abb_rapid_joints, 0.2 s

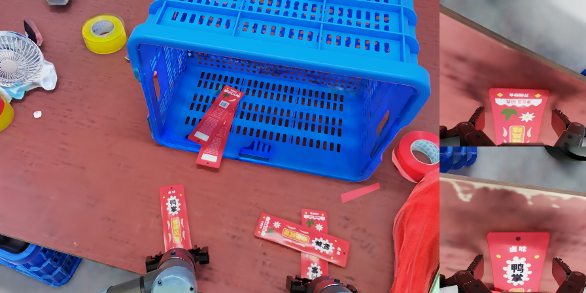R joints 72 -71 142 -184 -80 -22, 494 -278 11, 42 5 -91, -11 99 0, 85. L joints 33 -69 129 -156 -60 -79, 480 59 14, 46 20 -87, -41 91 0, 83. Camera 218 -114 965, 52 13 -84, 25 -97 0
T_ROB_R: MoveAbsJ [71.9,-71.4,141.7,-183.9,-80.3,-21.9], vmax, fine, tool0;
T_ROB_R: g_MoveTo 84.9;
T_ROB_L: MoveAbsJ [33.1,-68.6,128.9,-156.3,-60.4,-78.7], vmax, fine, tool0;
T_ROB_L: g_MoveTo 83.4;

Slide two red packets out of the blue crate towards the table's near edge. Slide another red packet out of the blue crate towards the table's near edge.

T_ROB_R: MoveAbsJ [71.8,-75.3,141.2,-179.4,-80.4,-22.0], vmax, fine, tool0;
T_ROB_R: g_MoveTo 87.6;
T_ROB_L: MoveAbsJ [33.8,-71.0,127.7,-153.5,-60.5,-77.3], vmax, fine, tool0;
T_ROB_L: g_MoveTo 87.6;
